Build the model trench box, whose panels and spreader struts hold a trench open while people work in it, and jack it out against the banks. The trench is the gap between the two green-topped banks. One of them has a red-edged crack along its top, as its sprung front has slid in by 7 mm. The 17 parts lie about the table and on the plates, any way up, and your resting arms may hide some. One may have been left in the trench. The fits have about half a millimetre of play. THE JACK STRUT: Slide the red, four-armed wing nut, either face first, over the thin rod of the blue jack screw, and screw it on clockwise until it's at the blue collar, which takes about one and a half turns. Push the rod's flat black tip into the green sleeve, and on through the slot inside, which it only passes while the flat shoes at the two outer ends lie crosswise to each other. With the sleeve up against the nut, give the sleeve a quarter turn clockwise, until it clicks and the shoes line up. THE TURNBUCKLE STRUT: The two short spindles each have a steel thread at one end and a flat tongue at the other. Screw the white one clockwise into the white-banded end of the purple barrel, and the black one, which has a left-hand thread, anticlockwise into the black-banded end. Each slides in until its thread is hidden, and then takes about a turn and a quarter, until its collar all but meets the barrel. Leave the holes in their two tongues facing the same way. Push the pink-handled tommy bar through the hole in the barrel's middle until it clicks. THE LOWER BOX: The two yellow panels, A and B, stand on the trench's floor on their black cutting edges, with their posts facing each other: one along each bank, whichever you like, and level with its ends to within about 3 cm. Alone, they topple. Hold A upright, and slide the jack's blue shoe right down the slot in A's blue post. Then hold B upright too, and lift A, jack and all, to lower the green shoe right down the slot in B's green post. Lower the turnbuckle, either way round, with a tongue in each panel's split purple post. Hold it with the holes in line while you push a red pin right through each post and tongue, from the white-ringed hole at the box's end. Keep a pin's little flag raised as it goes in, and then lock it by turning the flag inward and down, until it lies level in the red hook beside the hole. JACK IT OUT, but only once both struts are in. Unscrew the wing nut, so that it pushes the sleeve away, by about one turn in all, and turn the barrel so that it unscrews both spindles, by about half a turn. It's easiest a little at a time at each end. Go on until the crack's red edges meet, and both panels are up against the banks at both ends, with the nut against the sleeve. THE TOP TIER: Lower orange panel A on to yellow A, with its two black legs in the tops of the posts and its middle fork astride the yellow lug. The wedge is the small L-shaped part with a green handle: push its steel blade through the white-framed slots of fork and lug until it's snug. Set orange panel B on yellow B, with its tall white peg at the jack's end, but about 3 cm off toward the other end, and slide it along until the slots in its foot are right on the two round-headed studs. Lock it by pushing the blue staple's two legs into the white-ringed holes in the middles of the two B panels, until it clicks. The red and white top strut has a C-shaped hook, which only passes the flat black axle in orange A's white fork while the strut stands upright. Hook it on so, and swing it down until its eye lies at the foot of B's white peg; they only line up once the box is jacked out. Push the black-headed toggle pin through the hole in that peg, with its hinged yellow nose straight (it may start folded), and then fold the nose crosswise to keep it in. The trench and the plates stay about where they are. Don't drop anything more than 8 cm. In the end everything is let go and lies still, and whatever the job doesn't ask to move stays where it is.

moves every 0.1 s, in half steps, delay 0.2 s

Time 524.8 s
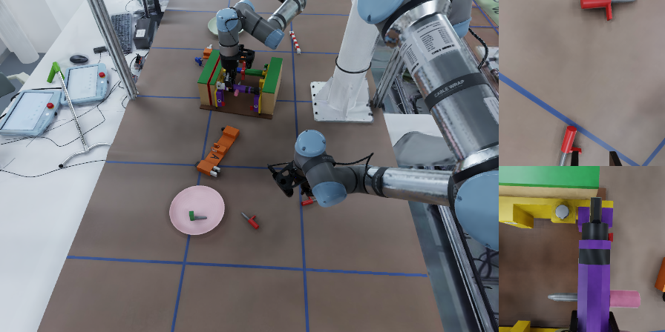C555 R481727516503600498480499402031 L545733393506598517443490582035

L510516492496516492500
L508516492498514492500
L508514492498514492500
L506512492498512494500
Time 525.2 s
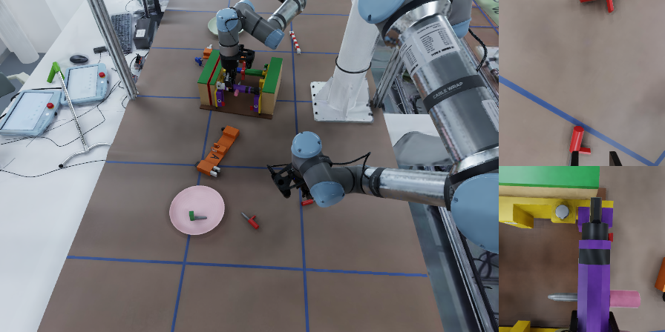C555 R481727516503600498480499402031 L547735392511598514449493586035

L506512494498510494500
L504510494498510494500
L502508496498506496500
L502506496500506496500
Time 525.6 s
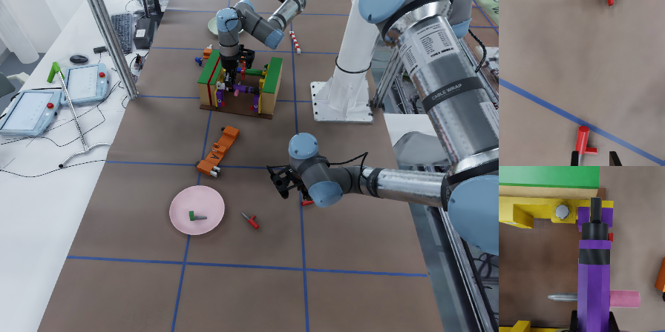C555 R481727516503600498480499402031 L548737391514598512454496589035

L502506496500506496500
L502506496500506496500
L502508498500506496500
L502508498498506496500
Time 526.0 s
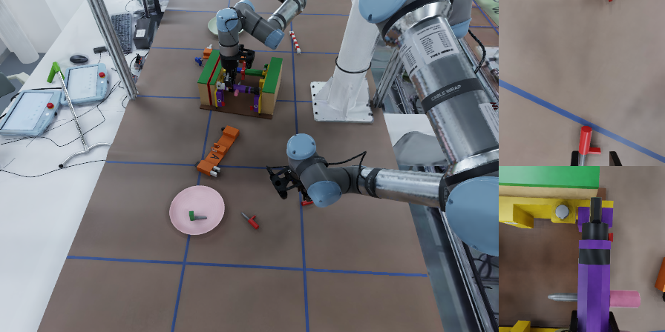C555 R481727516503600498480499402031 L548738390517598511457497590035

L502508498498506496500
L502508496498506496500
L502506496500506496500
L502506496500506498500
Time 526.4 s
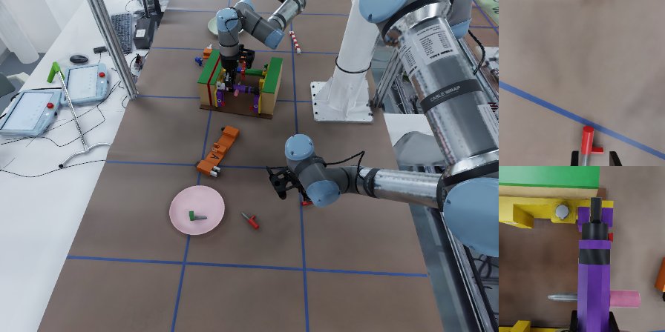C555 R481727516503600498480499402031 L549739390519598510459498591035

L502506496500506498500
L502508496500506496500
L502506498
L500504498
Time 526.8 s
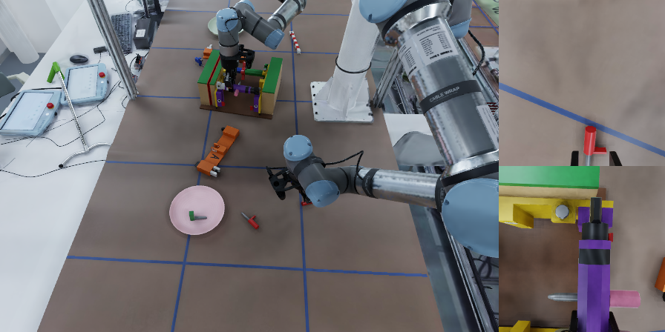C555 R481727516503600498480499402031 L549740389520597509462499592035

hold
hold
hold
hold
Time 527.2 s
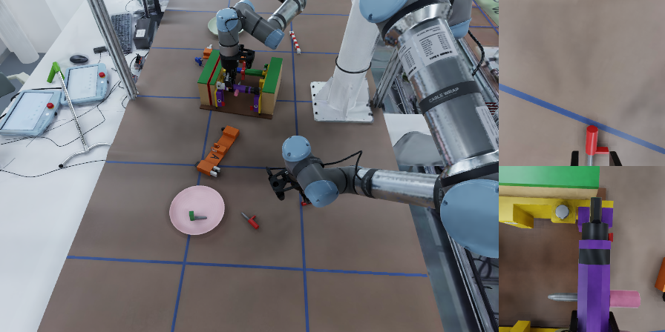C555 R481727516503600498480499402031 L549740389522597509463500593035

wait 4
L504512502500502502500
L506524504502502504500
L508534506502504506500
L510538506502504508500
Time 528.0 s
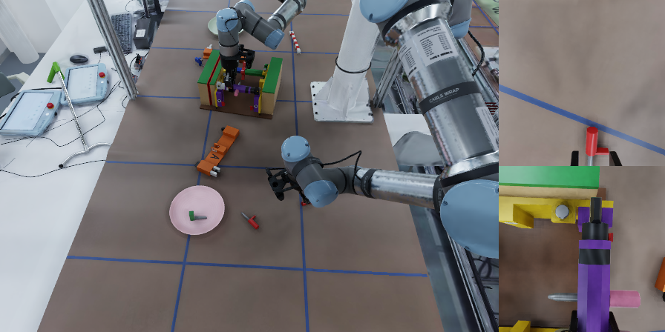C555 R481727516503600498480499402031 L549741389522597509463500593035

L510538506502504508500
L508532506502502506500
L508530504
L508528504502502504500
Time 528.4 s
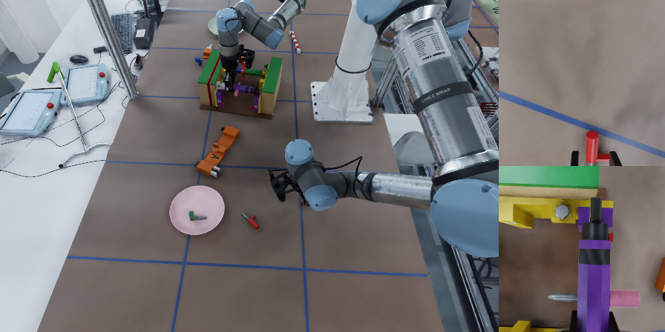C555 R481727516503600498480499402031 L550744389520598509465498594035

L506526504
L506526504502502504500
L506524504
L506522504502502504500
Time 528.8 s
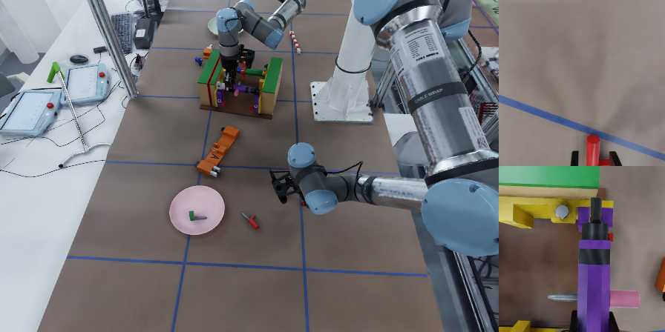C555 R481727516503600498480499402031 L551748390518598510465497594035

L506520504
L504518504
L504514504502502502500
L504512504
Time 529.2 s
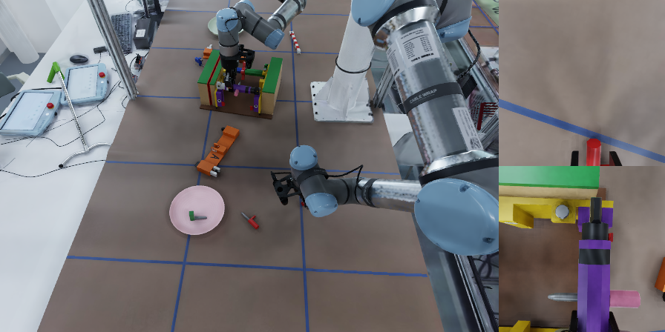C555 R481727516503600498480499402031 L551751390516598511466495594035

L504512502
L502510502502502502500
L502510502
L502510502
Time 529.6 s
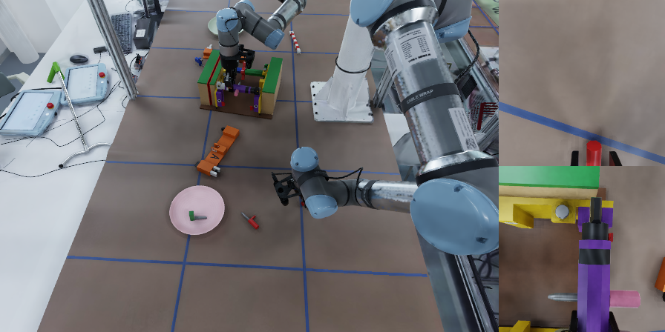C555 R481727516503600498480499402031 L552753390516598511467495594035

L502510502
L504510502
L504508504500502502500
L502506502
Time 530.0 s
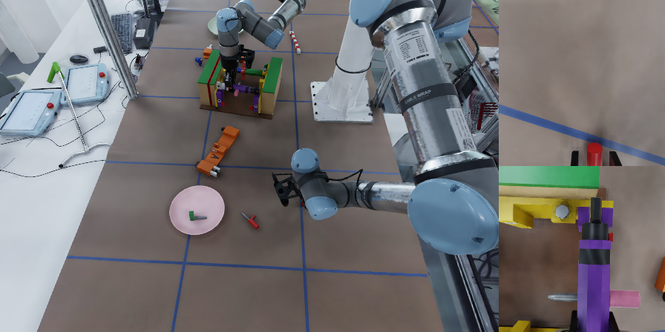C555 R481727516503600498480499402031 L552754390515598512467494594035

L502506502
L502506502
L502508502
L502508502502500502500
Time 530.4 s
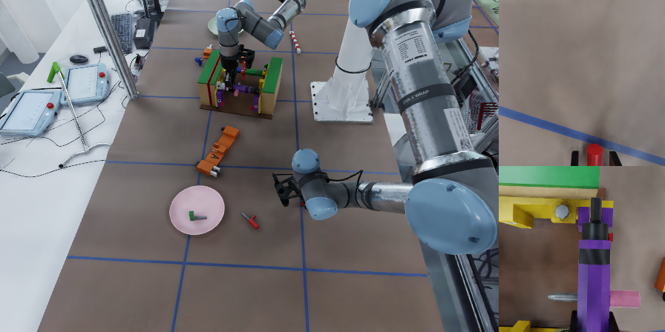C555 R481727516503600498480499402031 L552755390515598512468494594035

L502506502
L502506502
L502506502
L502504502
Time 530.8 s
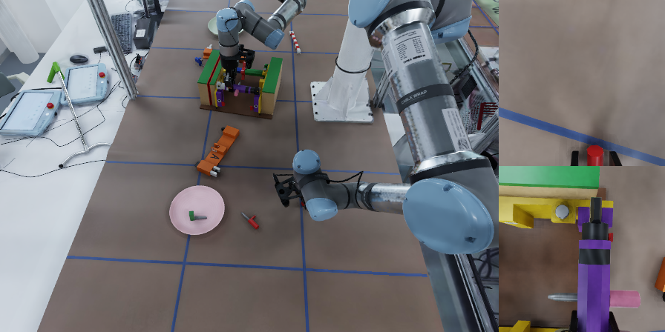C555 R481727516503600498480499402031 L552755391514598512468493594035

hold
L502502502500500500465
L500500502500500500465
L500500502500500500465
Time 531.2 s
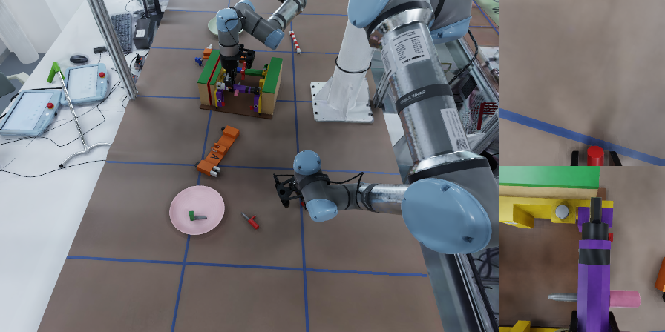C555 R481727516503600498480499402031 L553756391514598512468493594035

hold
L500500500500500500473
L500500500500500500484
L500500500500500500484
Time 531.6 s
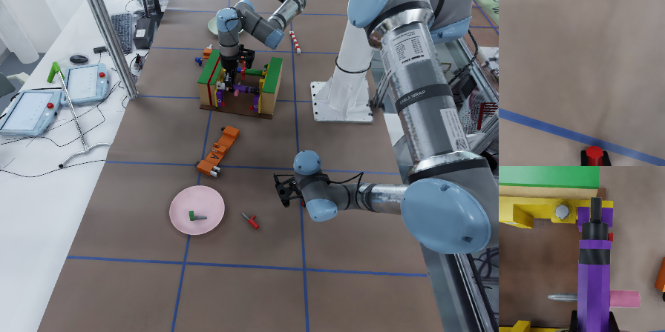C555 R481727516503600498480499402031 L553756391514598512468493594016

L500500500500500500484
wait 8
L500490500
L500480500
L500452500
L500426496
L492426510502494508490
L485432523505486514490
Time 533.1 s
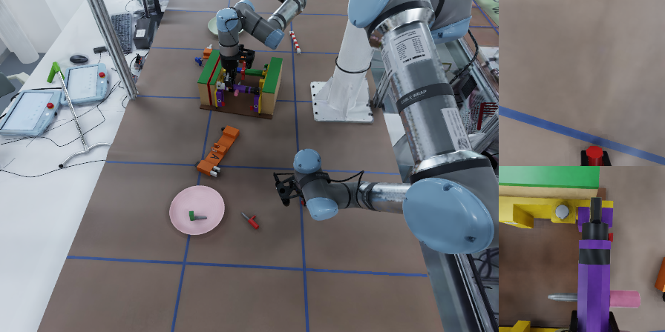C555 R481727516503600498480499402031 L553755391514598512468493594016

L479450533507482518490
L476462539509480520490
L476472541509480518490
L476478541509482518490
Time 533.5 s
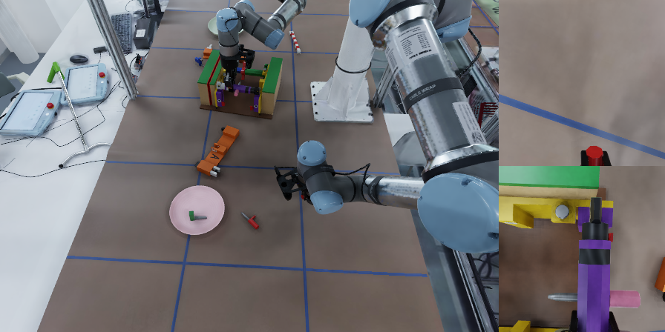C555 R481727516503600498480499402031 L551746393509599514464490593016

L476480541509482516490
L480484535507486514490
L478486535507486512490
L478490535507486512490
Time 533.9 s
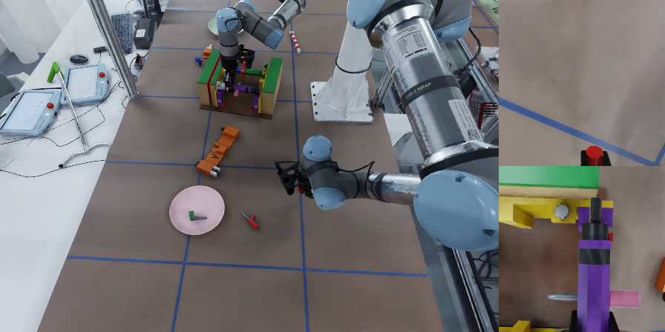C555 R481727516503600498480499402031 L548743398501598518459484590016

L476490537507486512490
L474492541509486512490
L474492545509486512490
L474492545509486512490
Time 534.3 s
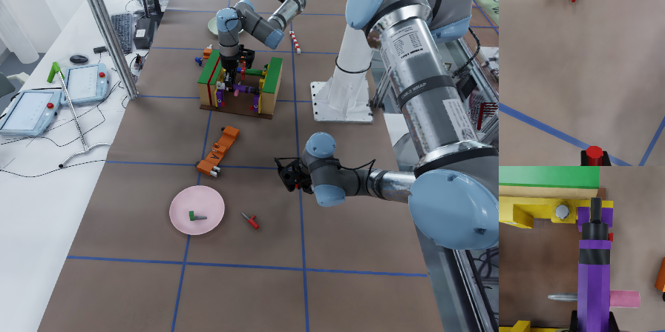C555 R481727516503600498480499402031 L545742402494598520454479586016

L476492543509488512490
L476492543509488512490
L476494543509490512490
L474494543509488512490
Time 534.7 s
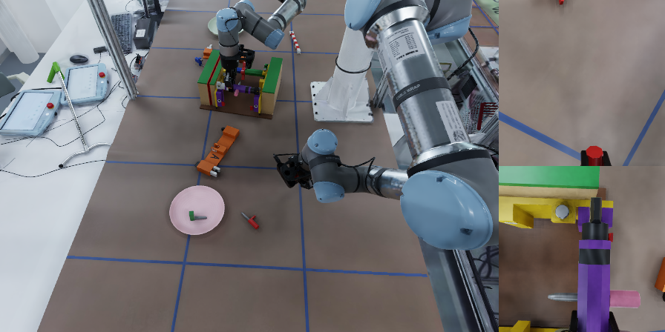C555 R481727516503600498480499402031 L542741407488597523450474583016

L474494545508488510490
L474494545508488510490
L474496545508488510490
L474496545508488510490
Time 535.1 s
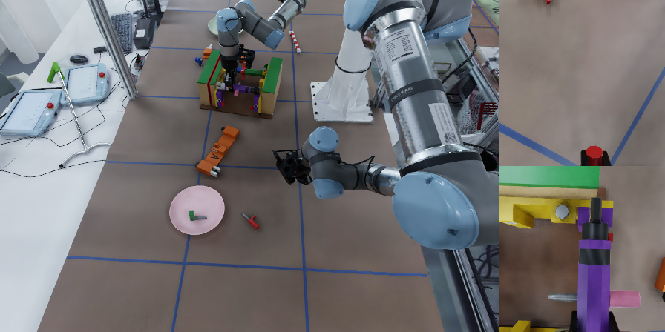C555 R481727516503600498480499402031 L539741412483595526447469579016

L476496539506490510490
L476498539506490510490
L476498539506490510490
L476498541508490510490
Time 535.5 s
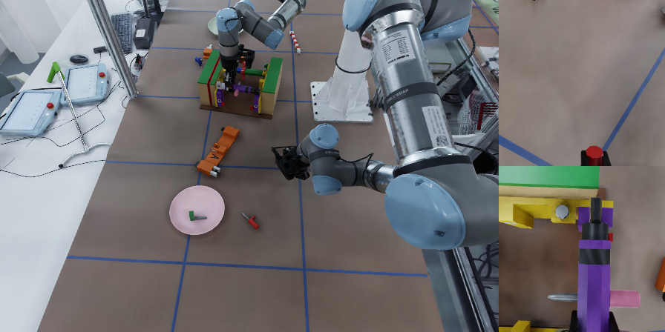C555 R481727516503600498480499402031 L536740418478594528445465576016

L474498543508490510490
L474498543508490510490
L474500543508490510490
L474502543508490508490
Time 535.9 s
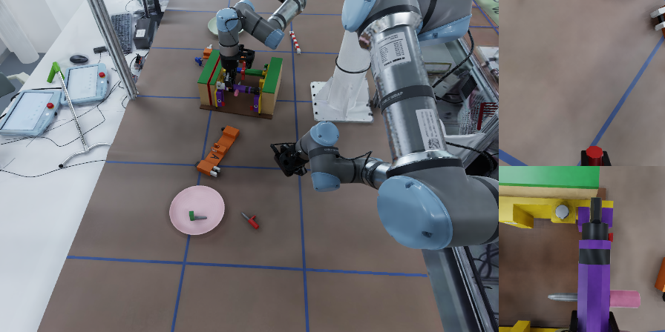C555 R481727516503600498480499402031 L533740423473592529443460572016

L476502539506490508490
L476502539506490508490
L476502539506490508490
L476502539506490508490
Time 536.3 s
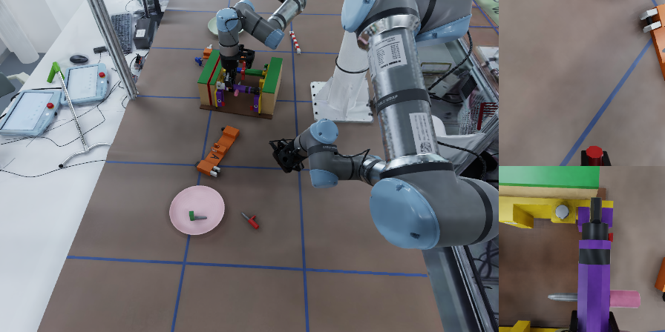C555 R481727516503600498480499402031 L531740427469590531442456569016

L476502541508490508490
L476502541508490508490
L476502541508490510490
L474502541508490510490
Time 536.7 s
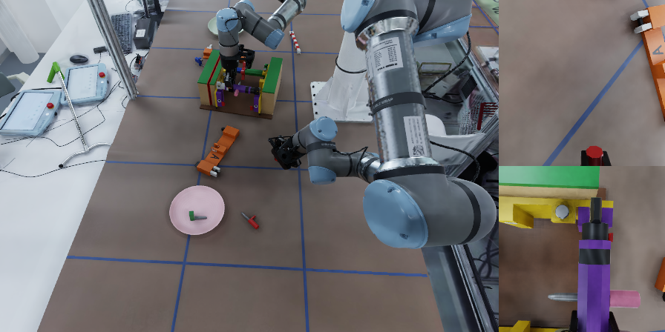C555 R481727516503600498480499402031 L527740433464587533441452565016

L476502537508492508490
L476504539508492508490
L478504539508492508490
L478504541508492508490
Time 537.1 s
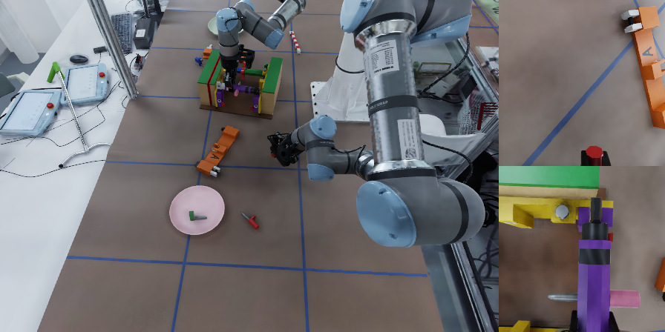C555 R481727516503600498480499402031 L524740438460585534440447560016

L476502543508490508490
L476502543508490508490
L476502543508490508490
L476504541508490508490
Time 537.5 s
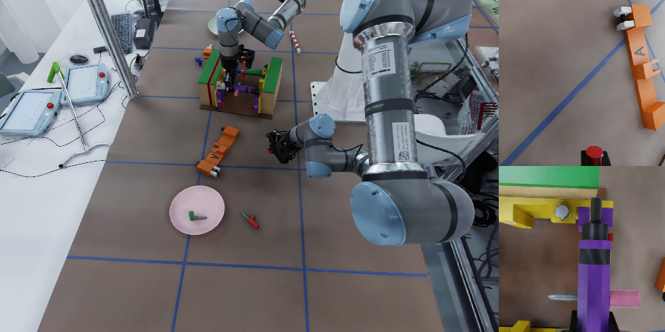C555 R481727516503600498480499402031 L522741443456582536440443556016

L478504539508492508490
L478504539508492508490
L478504539508492508490
L478504541510492508490
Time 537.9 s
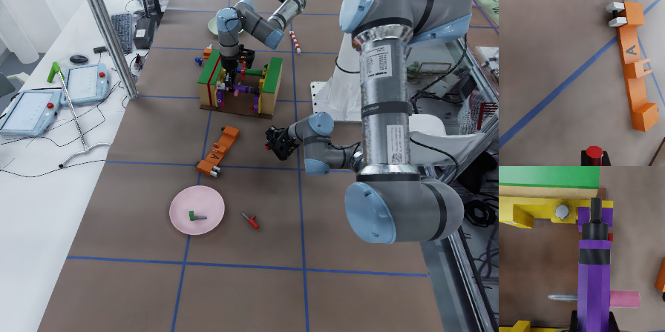C555 R481727516503600498480499402031 L519741448452580537440439552016

L476504543510492510490
L476504543510490510490
L476502543510490510490
L478502543510490508490
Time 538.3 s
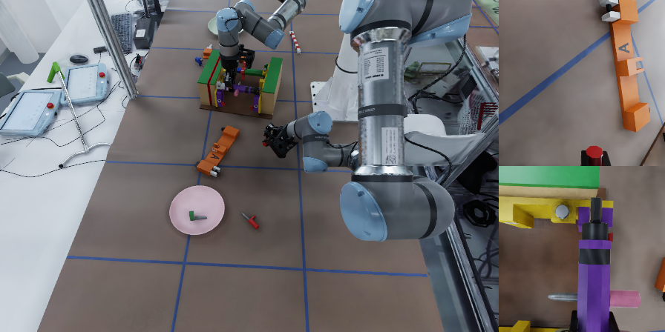C555 R481727516503600498480499402031 L516741453448576538440436547016

L480502539510492508490
L480502541510492508490
L480502541510492508490
L480502543510492508490
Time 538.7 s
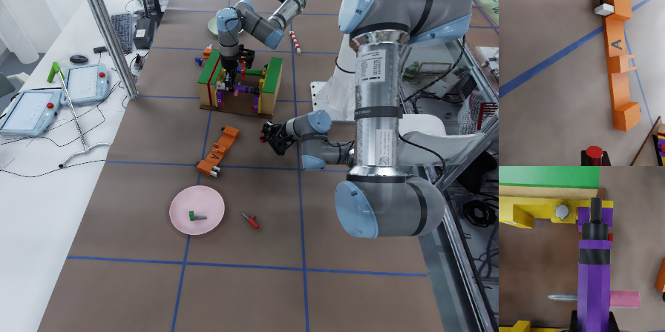C555 R481727516503600498480499402031 L514742457444573539441432543016

L478504543510492510490
L478504545512490509490
L478504545512490509490
L478502545512490509490
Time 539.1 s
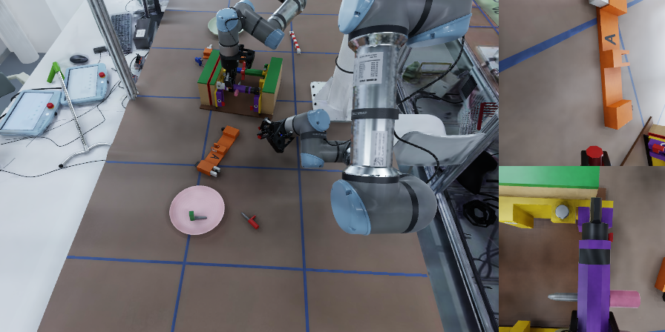C555 R481727516503600498480499402031 L511742463441570540441428538016

L482502539510492508490
L482502539510492508490
L484502539512492507490
L484502539512492507490
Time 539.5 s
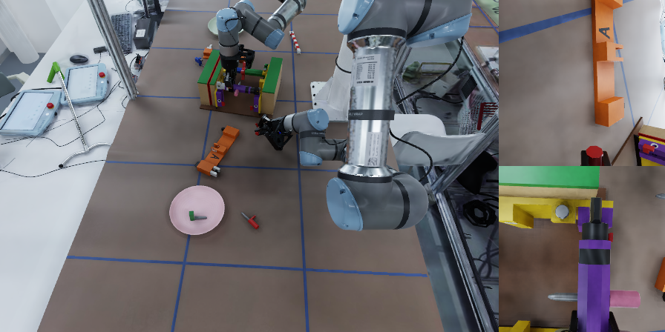C555 R481727516503600498480499402031 L509742468436565541443424532016

L486502539512492507490
L486502537512492507490
L488502535510494508490
L487502531510494508490
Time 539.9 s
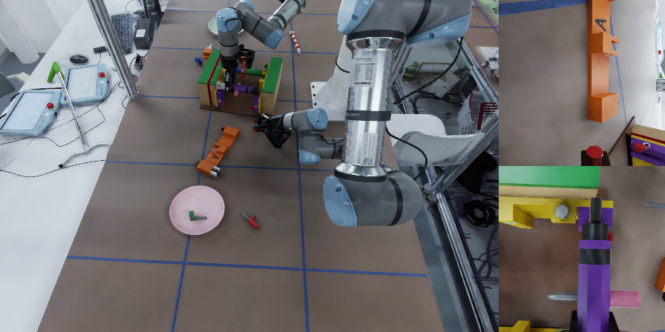C555 R481727516503600498480499402031 L506742473433561542445421526016

L489500529508494508490
L491500524508494506490
L491500522506496506490
L493500518506496504490
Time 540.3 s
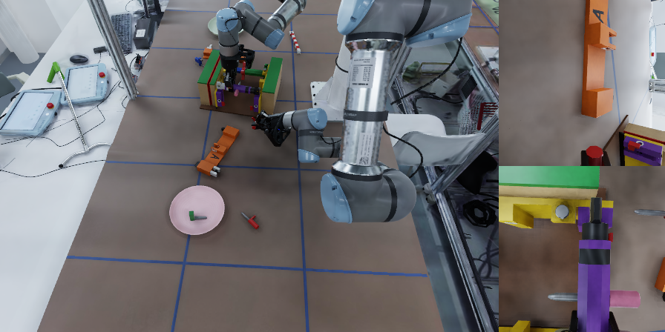C555 R481727516503600498480499402031 L505742477430557543446418521016

L493500518506496504490
L495500516506496504490
L495500514506496504490
L497500512506496504490
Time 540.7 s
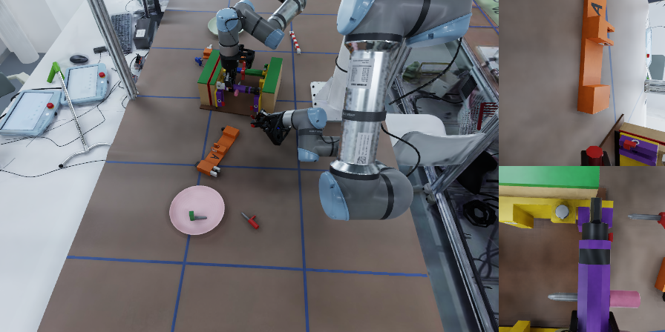C555 R481727516503600498480499402031 L504742480428554543448417518016

L497502512504498504490
L496502510504498504490
L496502510
L498500508504498502490
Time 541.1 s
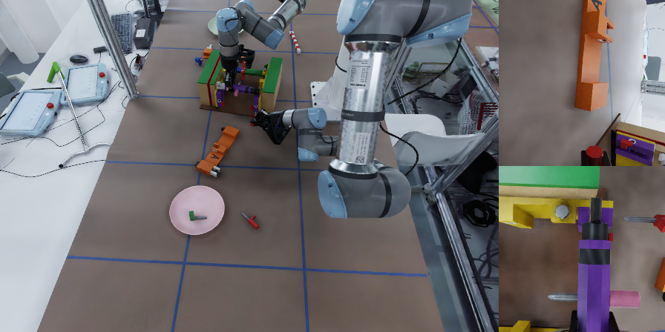C555 R481727516503600498480499402031 L504742481426552543449416515016

L498500508
L498500506
L498500506504498502490
L498500506
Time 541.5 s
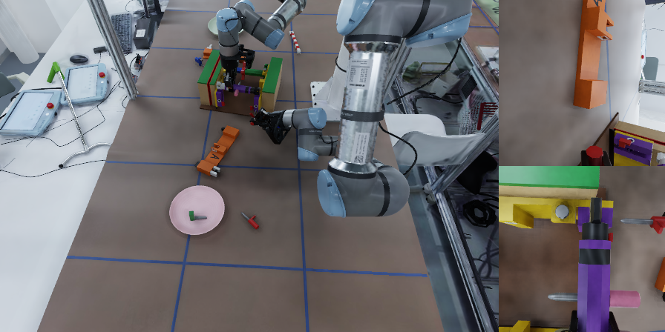C555 R481727516503600498480499402031 L503742483426551543449415514016

L498500508
L498500508504498502490
L498500508
L496500506504498502490
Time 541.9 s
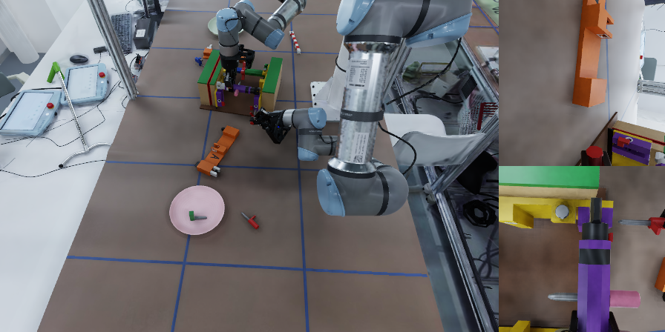C555 R481727516503600498480499402031 L503742484425550543450414512016

L498500506
L498502504
hold
hold
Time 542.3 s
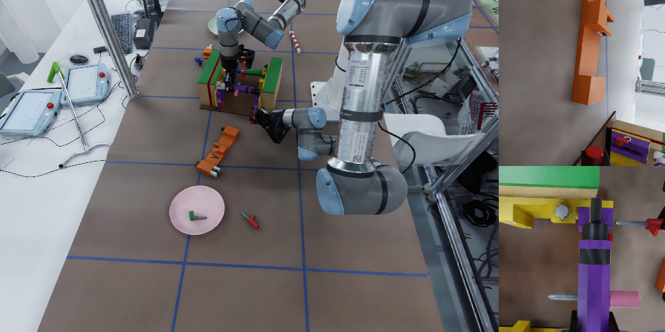C555 R481727516503600498480499402031 L503742485424549544450414510016

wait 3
R500502500500502496490
R498504500500502494490
R498506500500504494490
R498504498
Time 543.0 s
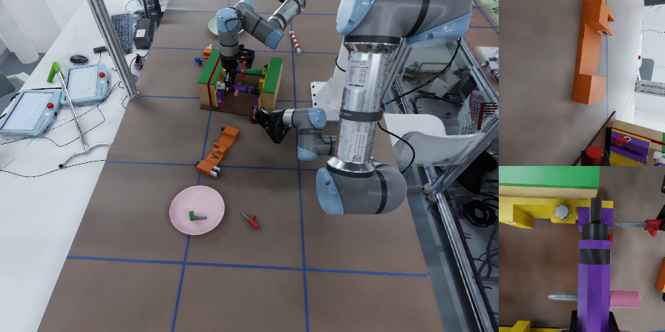C555 R481727516503600498480499402031 L503743485424548544451414510016

R498506498
R498506498
R498506498
R498504498
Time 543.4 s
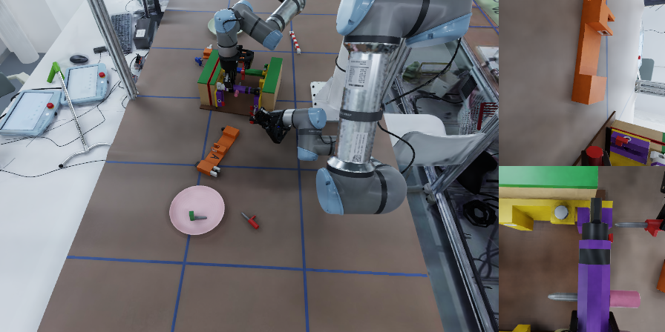C555 R481728516505600498478499402031 L503743485424548544451414510016

R498504498
R500504498
R500506498
R500504498
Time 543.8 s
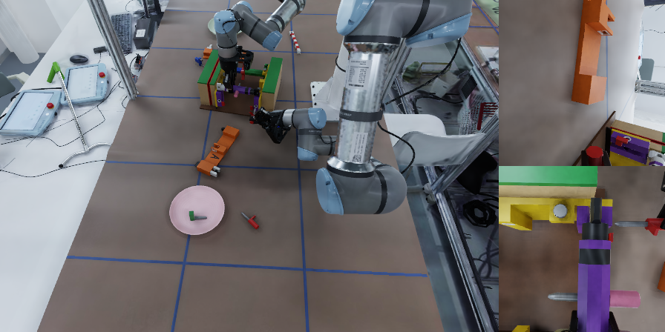C555 R481729516505600498478499402031 L503743485424548544451414510016

R500506498
R500506498
R502508498
R502506498
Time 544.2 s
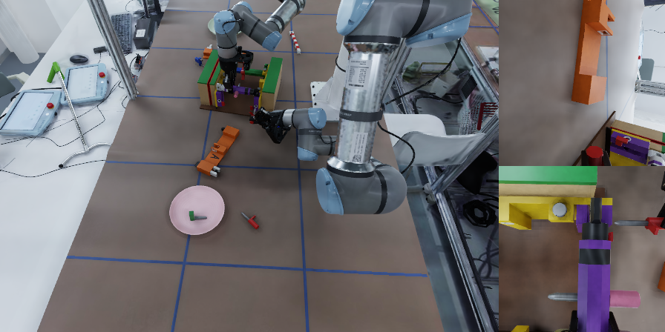C555 R481729516505600498478499402031 L503743485424548544451414510016

R502508498
R502508498
R502510498
R502510500
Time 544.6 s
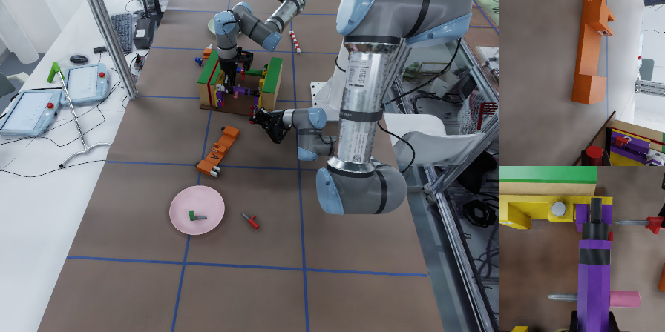C555 R481730516505600498478499402031 L503743485424548544451414510016

R502508500
R502508500
R502510500
R502510500
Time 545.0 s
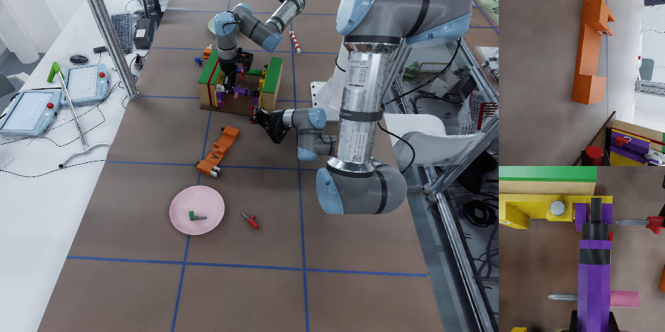C555 R481731516505600498478499402031 L503743485424548544451414510016

R502512500
R502512502
R502512502
R502512502
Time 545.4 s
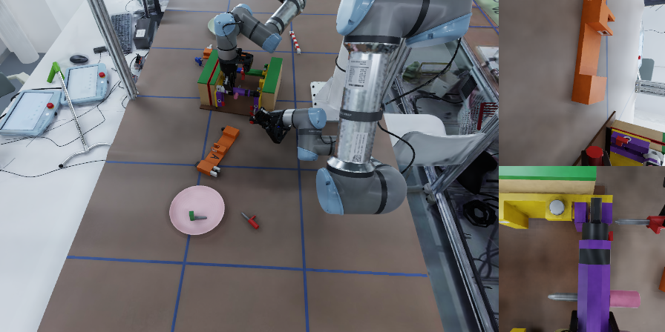C555 R481731516505600498478499402031 L503743485424548544450414510016

R502512502
R502512502
R502512502
R502514502
